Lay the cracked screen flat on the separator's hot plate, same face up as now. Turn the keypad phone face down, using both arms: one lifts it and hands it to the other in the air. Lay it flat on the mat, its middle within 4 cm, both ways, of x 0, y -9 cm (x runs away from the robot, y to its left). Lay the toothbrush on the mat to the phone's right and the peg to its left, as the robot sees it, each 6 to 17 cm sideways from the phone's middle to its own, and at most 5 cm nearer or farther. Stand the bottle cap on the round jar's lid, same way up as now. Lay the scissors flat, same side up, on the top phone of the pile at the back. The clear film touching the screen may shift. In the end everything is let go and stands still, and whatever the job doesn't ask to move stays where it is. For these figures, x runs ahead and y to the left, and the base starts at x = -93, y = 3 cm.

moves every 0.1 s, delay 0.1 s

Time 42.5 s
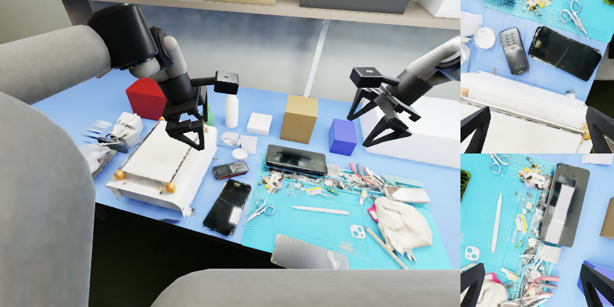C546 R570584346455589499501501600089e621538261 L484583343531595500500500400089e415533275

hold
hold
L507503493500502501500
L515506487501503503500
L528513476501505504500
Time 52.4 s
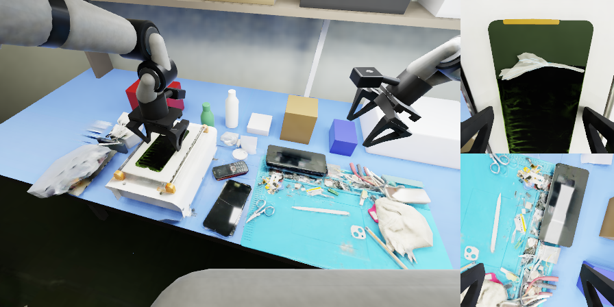C545 R570585343455589500502501600089e620540257 L457602351498600499594502467083e445510287

L502497502
L502498502
L502498502
L502497502
L502498502
L502498502
L502498502
L502498502
L502487502501501499495
L503477502501501499495
L520475502500513500495
L538479502500525500500
L553489500499533500500
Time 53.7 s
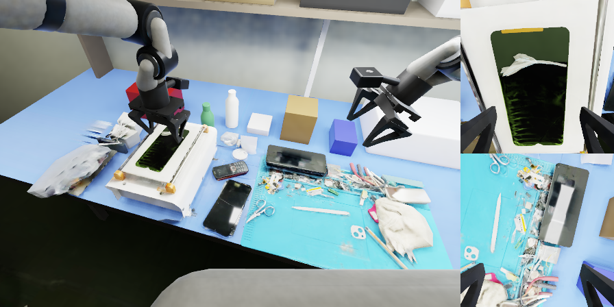C545 R570585343455589500502501600089e620540257 L464594352499600501588501452077e448507287

L557495500499535500500
L556498500500535501500
L557497503501536500500
L555508502500534500500
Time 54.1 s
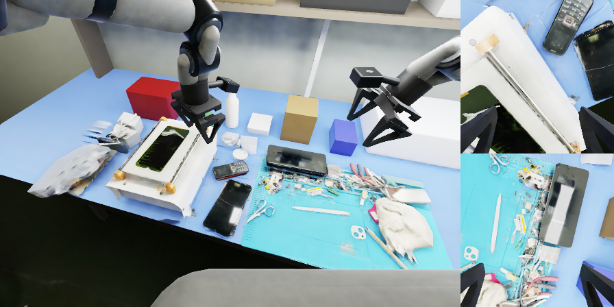C545 R570585343455589500502501600089e620540257 L487593353500600501554501416077e454506290

L550522501500531501500e518513515
L527541497499518501500e506526518
L512552495498506499500
L501542499
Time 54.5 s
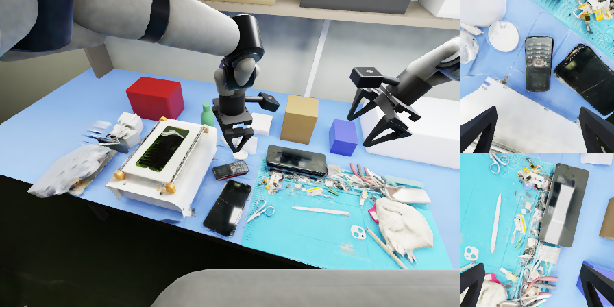C545 R570585343455589500502501600089e620540257 L500604353500600501529501404077e460510294

L498531502
L499519503
L499513503
L498507502
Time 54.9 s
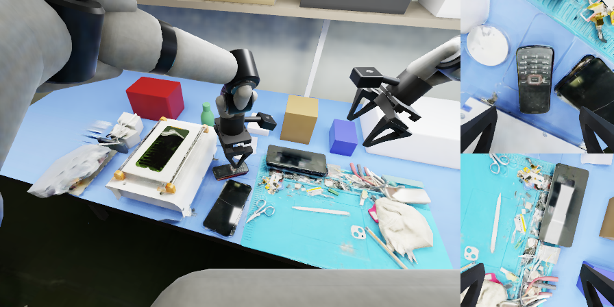C545 R570585343455589500502501600089e620540257 L501616352500600499529499404077e460518298

L497503503
L498500503
L498500503
L498500503
L498500502
L498500503
L498500503
L498500502
L498500503
L498500502
L498500502
L498500502
L503508504501501501492
L507516505501501501492
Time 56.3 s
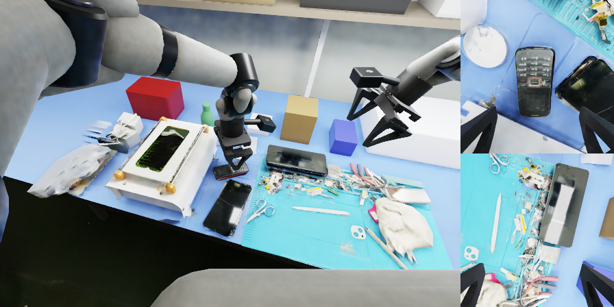C545 R570585343455589500502501600089e620540257 L501617353500600500529500404075e460519298

L512524503501501500487
L514526503501502500491
L509521503
L505515502
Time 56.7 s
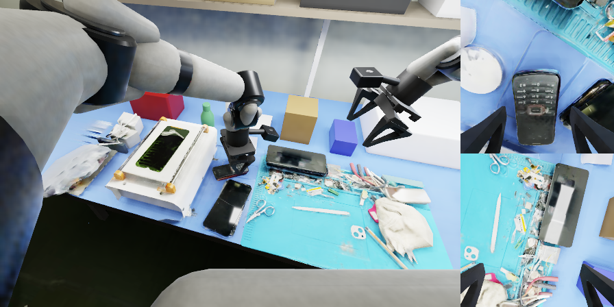C545 R570585343455589500502501600089e620540257 L504626354499600500527500404059e464526301

L501510502
L499508502
L500505502
L499504502
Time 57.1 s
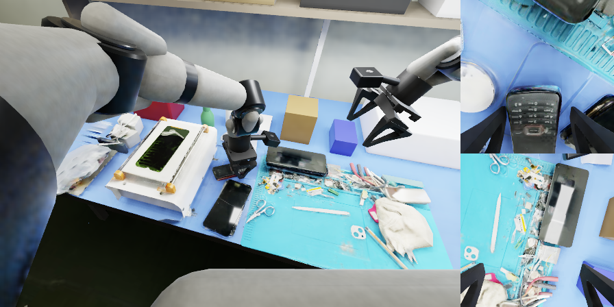C545 R570585343455589500502501600089e620540257 L505630354500600500527500404059e465529302

L499502502501500500492
L499501502501500501492
L499500502501500501485
L498500502501500501485
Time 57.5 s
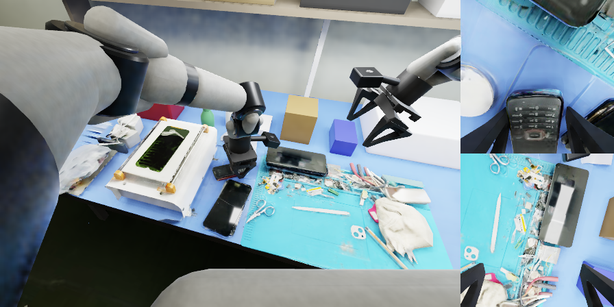C545 R570585343455589500502501600089e620540257 L506631354500600501527501404046e465530302

L498500501501500500485
L498500501501500500492
L499500501500500500492
L499500500500500500492
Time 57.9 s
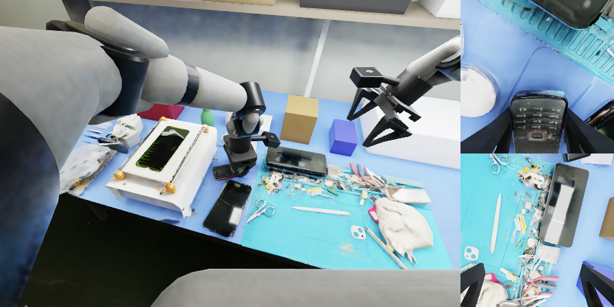C545 R570585343455589500502501600089e620540257 L505631354500600501527501404045e465529302

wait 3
L499490500
L499480500
L501461499501500498490
L503449497501501495490
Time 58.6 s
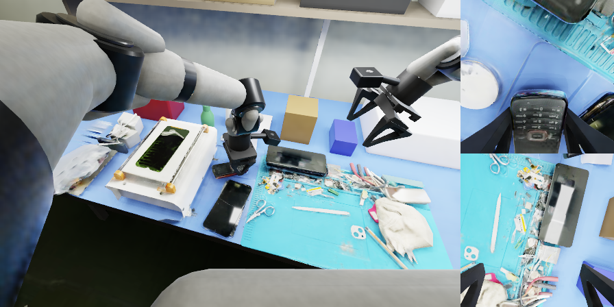C545 R570585343455589500502501600089e620539257 L505625353501600501526501403045e462525300

R494499499500500507481e501491497 L507439495502501486490
R488500497500500514481e501490494 L508435493503502480490
R484501495499501520492 L507445490504503474490
R480503494499501524500 L507455491505503469490e443494468
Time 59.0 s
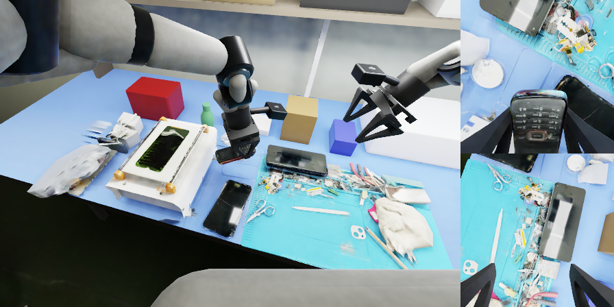C545 R564583343439579501501499600069e621538256 L510602350528596505521499402045e448514291

R478507492498501526500 L506466489504503467490e445507470
R479506492498501526500 L504474488503503468490
R479504494499501527500 L503479488503504468490
R478504494499501527500 L507478488503504467490
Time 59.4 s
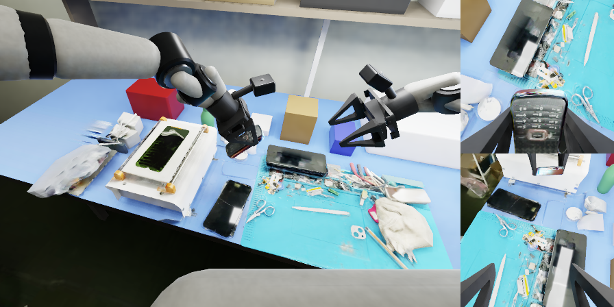C545 R554584340414551500500500600070e621544254 L514590345570572506513496401045e430517281

R475504493499501528500 L507479489503504467490
R473503493499501528500 L508481487503505467490
R467501495499501526500 L508482488503505469490
R462500495499501525500 L508483488503504470490
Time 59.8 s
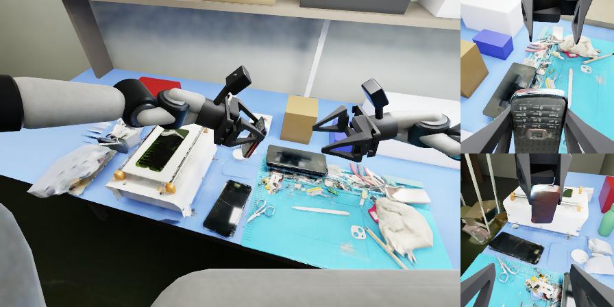C545 R543586337401515500500501600070e619559252 L518582341595532503504498400045e422527277

R466498497500501516500 L506486492502503477490e492532500
R473499499501500507500 L503491494501502483490e495527500
R481498500 L503492495501502488490
R485495501 L504494494501503491490
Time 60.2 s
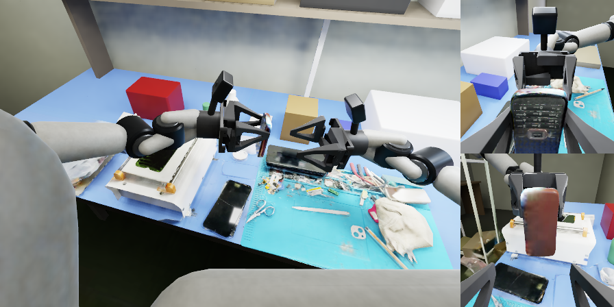C545 R532586337400500501501501600070e615572252 L519579338600506500500500400045e420537277

R492497500 L503493499501501495490
R496498499 L501495502
R498498499 L500496502
R498499499 L500496502
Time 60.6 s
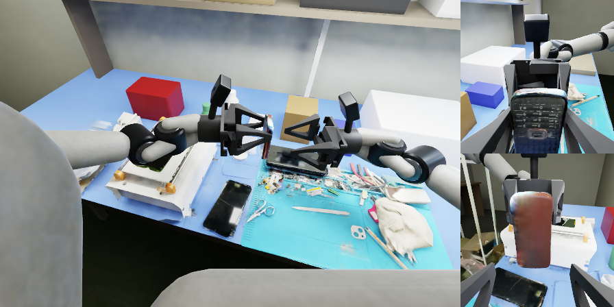C545 R530586337400500501501501600070e614573253 L520578337600502499499500400045e420539277

R498499499 L500496502
R498499499 L501496502
R498499499 L501497502
R498499499 L500497502
L500497501
L500497502
L500497502
L500497502
L500497502
R489498500 L500497502
R479497501 L500498501
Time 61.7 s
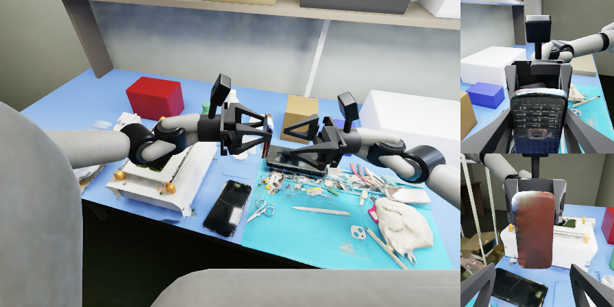C545 R529586337400501501501501600070e614574253 L520577337600502499499501400045e420539277

R475494500502500501500
R478494502
R484496501
R489497501
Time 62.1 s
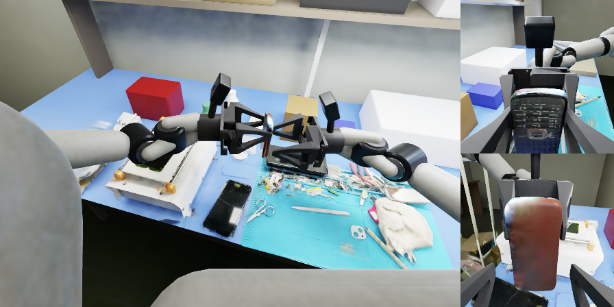C545 R520586337400501501501500600070e611577256 L520577337600501499499501400045e420539277

R494497501
R495498500
R497498500500500500492
R499498500500500500492
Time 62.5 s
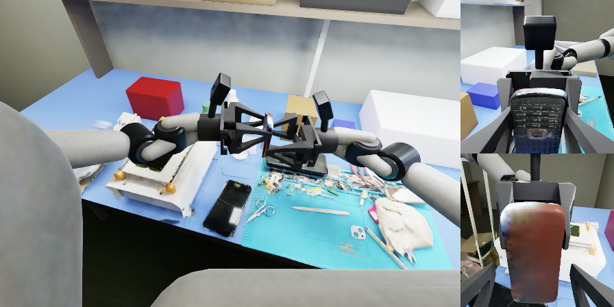C545 R517585337400501501501500600066e610578257 L520577337600501499499501400045e420539277

R500498501500500500485
R500498501500500501485
R500498500500500501485
R500499500500500501485
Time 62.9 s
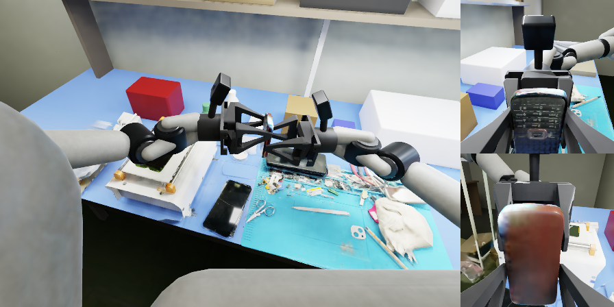C545 R517585337400501502502500600047e610578257 L520577337600501499499501400045e420539277

R500499500500500500485
R500499499500499500485
R500499499500499501492
R500499499500500501492
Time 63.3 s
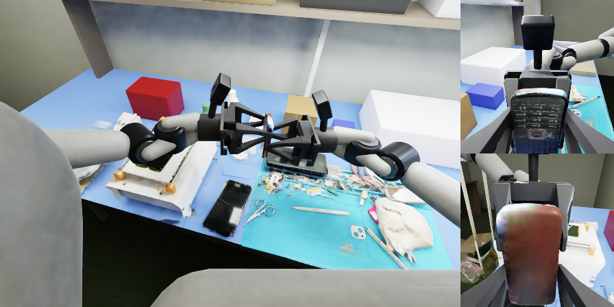C545 R517585337400501502502500600045e610578257 L520577337600501499499501400045e420539277

R500499500500500500492
hold
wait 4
L500499500500500500526
L500499500500500500526
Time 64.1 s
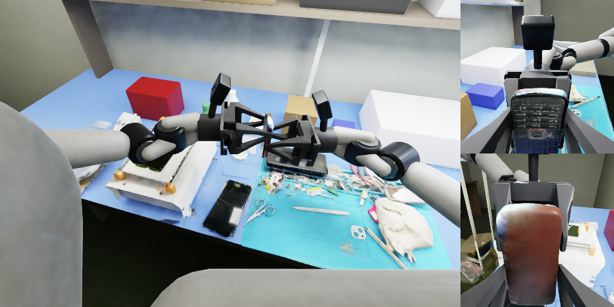C545 R517585337400501502502500600045e610578257 L520577337600501499499501400052e420539277

L500500500500500500518
L499500500
L488500499
L478500499
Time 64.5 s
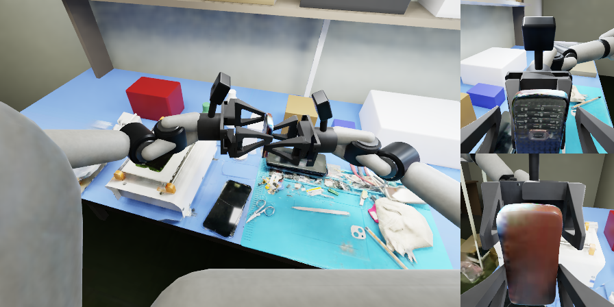C545 R517585337400501502502500600045e610578257 L519577337600501499499500400069e419538275

R510500498500500498490 L458500498500501504500
R520502496500500496490 L444501497500501507500
R525511487498501483490 L432501496501499518500
R523521477496502472490 L430497492501499528500
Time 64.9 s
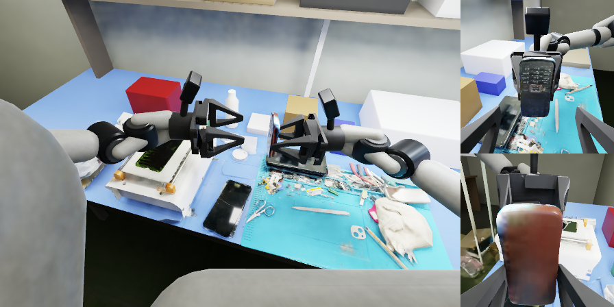C545 R523587335401511502502499600045e614569255 L499577337599512500500500400069e415530267

R521524473495503467490 L430496488501501533500
R521525474496504465490e515414499 L433496485500502532500
R520526473496504465490e504422501 L438498486499501529500
R521522475497504465490 L442498487500500527500
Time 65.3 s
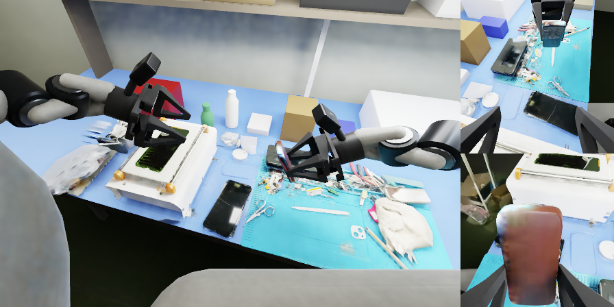C545 R529596325414551504506504600045e621546253 L475575334587549500499502400069e414516254

R521520477498503465490 L455500489500500521500
R521516478499503462490e485465505 L466499492499500515500
R520510481502502460490e484476514 L483501494498500508500
R521513481502502458490e483489526 L492502496498500503500
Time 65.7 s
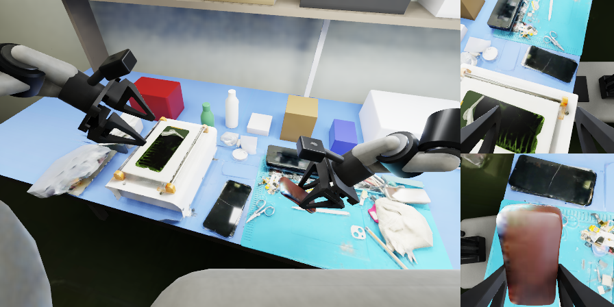C545 R537607312446584500514509599045e618530255 L460574332572570501499502400069e415510246

R518518486502501463490 L496503497
R513524489502500469490 L497503496
R508532490500501480490 L497503496
R502533492499500490490e486522524 L497503496
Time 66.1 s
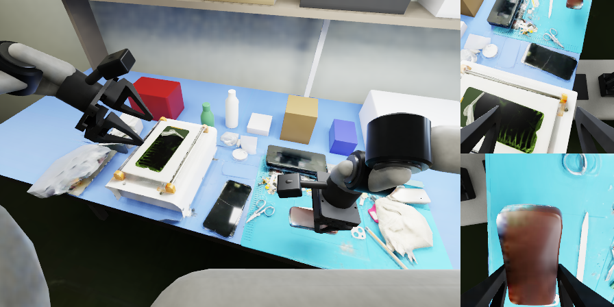C545 R544618302496600499518502598045e611535268 L459574332571570501499502400069e415510245

R503527500500501495490e490508513 L497503497
R503519500 L497503497
R500510506 L497502498
R501509501 L497502498
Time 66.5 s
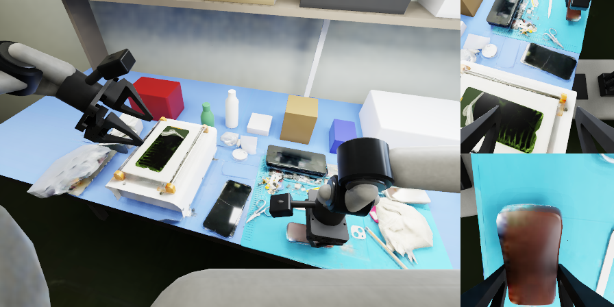C545 R545626302500600499519501598045e608540274 L459574331571570501499502400069e415510245

R502508501e496492504 L497502497
R502507501e494488505 L498501498
R502500505501501499518
R501498506501501500518
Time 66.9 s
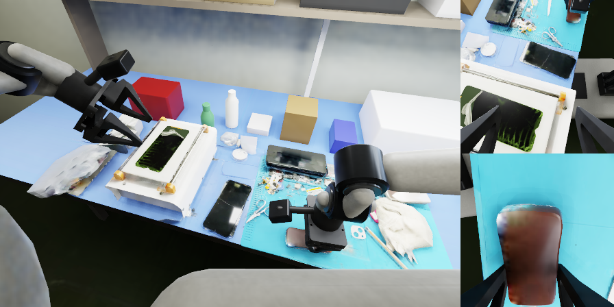C545 R545629301500600499519501598049e606538275 L458574331571571500499501400069e415510245

R501500501500501500513
R503500502e498493501
R503500501e498493501
R503500503
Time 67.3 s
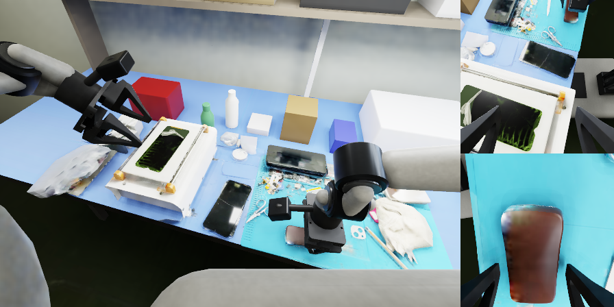C545 R545629301500600499519501598062e606537275 L458575331570571500499501400069e415510245

R502501502
R502501502
R502501501
R502501501
R502501501
R502501501
R502501501
hold
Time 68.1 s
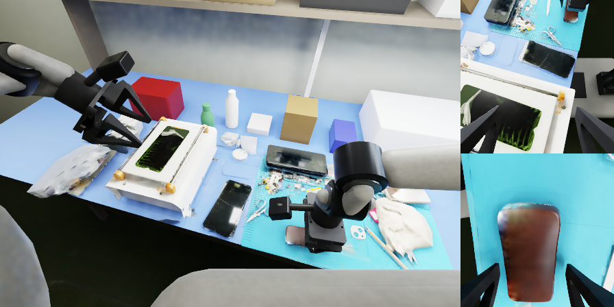C545 R546629302500600499519501598062e606537275 L458575331570571500499501400069e415510245

hold
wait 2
R500488500
R500477500
R508464507500491500492
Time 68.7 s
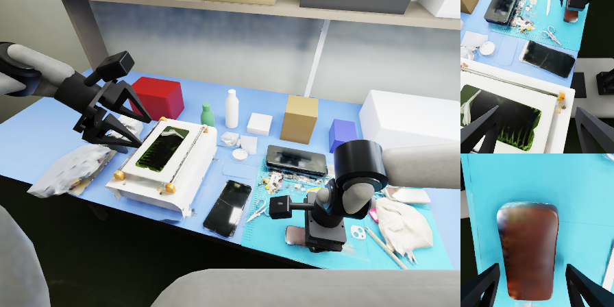C545 R545626302500600499519501598062e606531273 L458575331570571500499501400069e415510245

R519458513500483500492e498432469
R534469528503474499485e498436459
R543483537504468499485
R551493535503467497485
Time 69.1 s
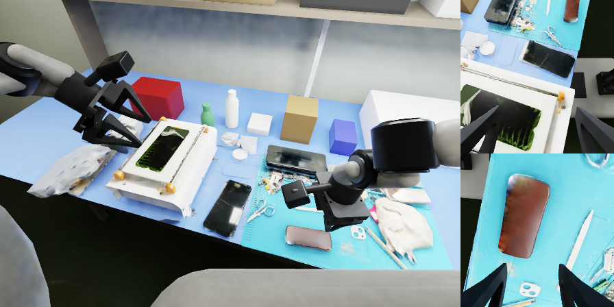C545 R555615310498600499482501598040e605514263 L458575331570571500499501400069e415510245

R547495530501466498487
R545496529501466498491
R546496529501466498500
R544497528500467498500
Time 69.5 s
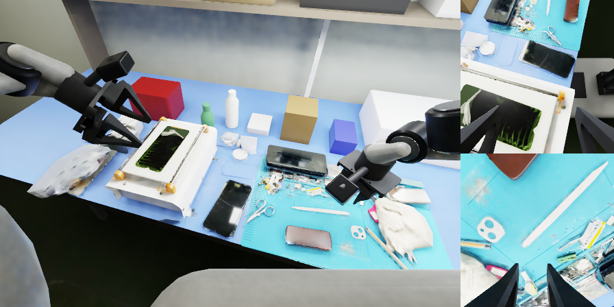C545 R570614321499600500440499580026e606511258 L458575331570571500499501400069e415510245

R542501525499468498500
R527510518500475499500
R517517512500483500500
R507518504499491500500
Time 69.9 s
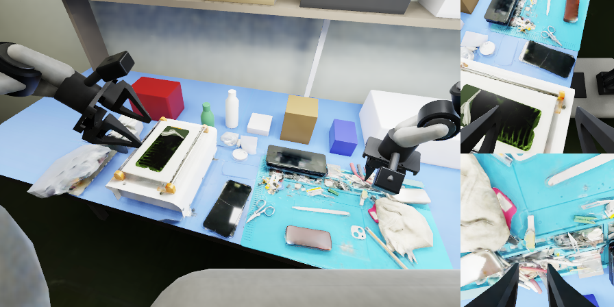C545 R586616330500600500412500548026e606514263 L458575331570571500499501400069e415510245

R504515502
R500507502
R502503502
R502500502
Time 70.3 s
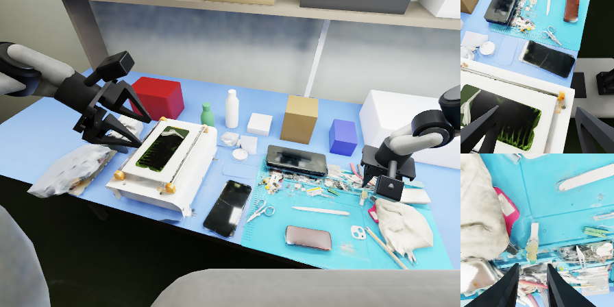C545 R586620330500600499411500546026e606517266 L458575331570571500499501400069e415510245

R502500502
R502500502
R502500502
R502500502
R502499502
R502500502
R502500501
R501499501
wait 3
R499507497500502499500
R497515492500505499500
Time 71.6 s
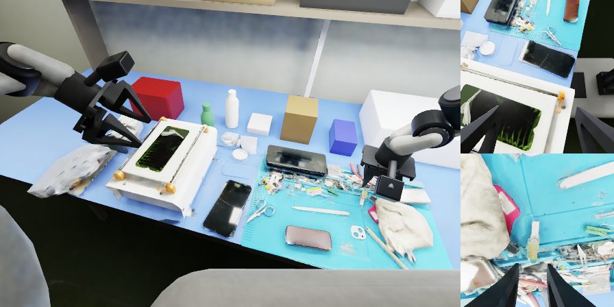C545 R587620331501600500412501548026e606517267 L458575331570571500499501400069e415510245

R496519489499503500500
R496519490
R499513497
R499510497
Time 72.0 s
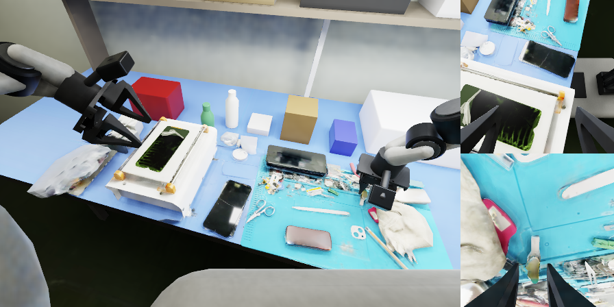C545 R586626329501600500413501550026e606519267 L458575331570571500499501400069e415510245

R500508498
R501506499
R501504499500501500495
R501502499500501500495
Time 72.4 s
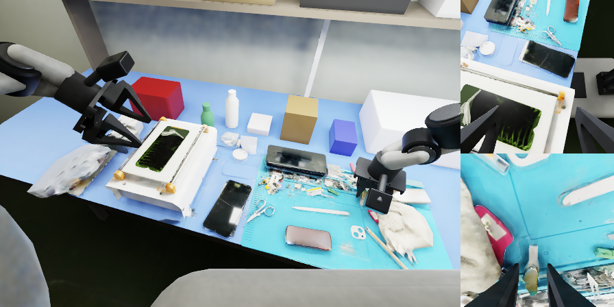C545 R586629329501600500413501550025e606520268 L458575331570571500499501400069e415510245

R501501498500500500492
R501501498499500500492
R501501497499500500492
R501501498500500499494
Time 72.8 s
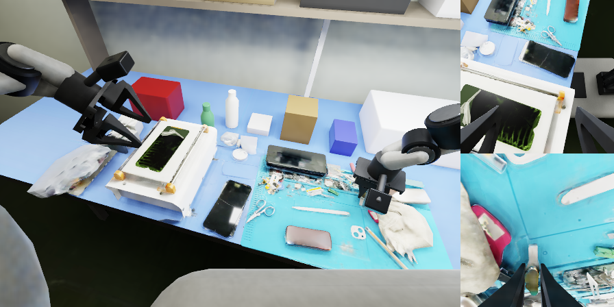C545 R586629329501600500413500550011e606521268 L458575331570571500499501400069e415510245

R501501498500500500495
R502501498499500500495
R501501498499500500495
R501501498500500500495
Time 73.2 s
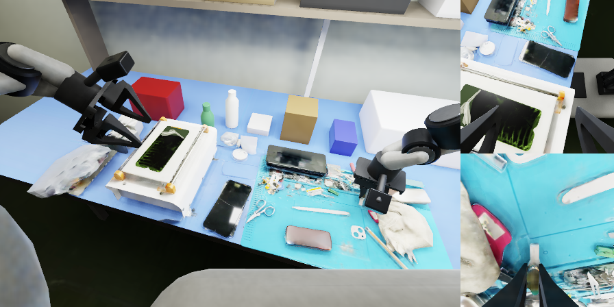C545 R586629329501600500414500550010e606521268 L458575331570571500499501400069e415510245

R501501498499500500506
R500501498
R501501498
R501501498
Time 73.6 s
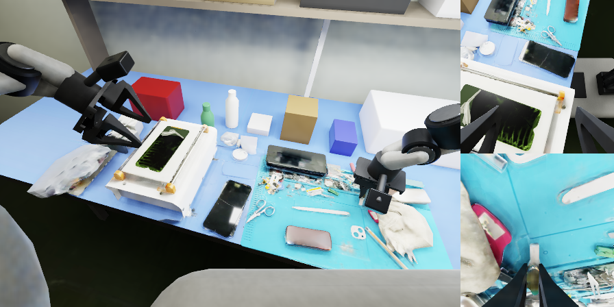C545 R586629329501600500413500550010e606521268 L458575331570571500499501400069e415510245

R501501498
R501501498
R501501498
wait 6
R500491499
R500481499
R495470492500508500500
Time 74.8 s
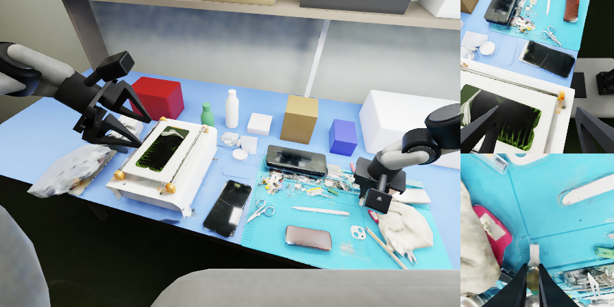C545 R586628327500600498414502550010e606519266 L458575331570571500499501400069e415510245

R491462489502516499500
R487473481502525500500
R486485476502531500500
R485493471501532500500
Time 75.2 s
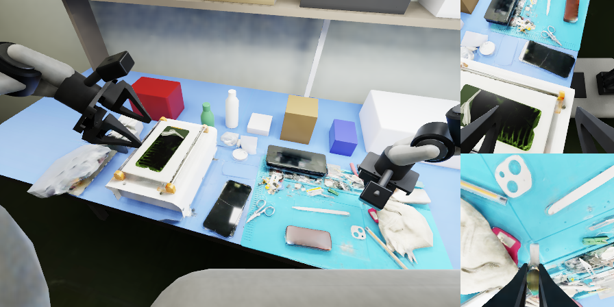C545 R582620320501600499436501577010e608513256 L458575331570571500499501400069e415510245

R483493471501531500500
R484491474501532500500
R482492473502532500500
R482495473502532500500
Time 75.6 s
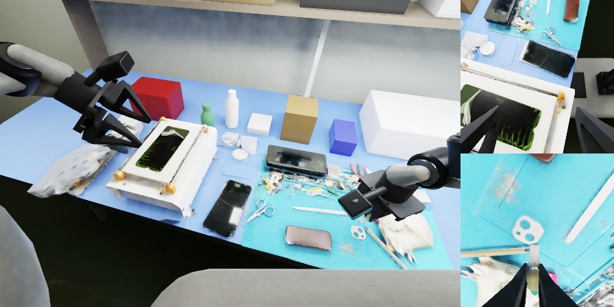C545 R576620306502600498480502598010e609512249 L458575331570571500499501400069e415510245

R481496473501531501500
R486506480501524501500
R488515484501517501500
R492516491501509500500
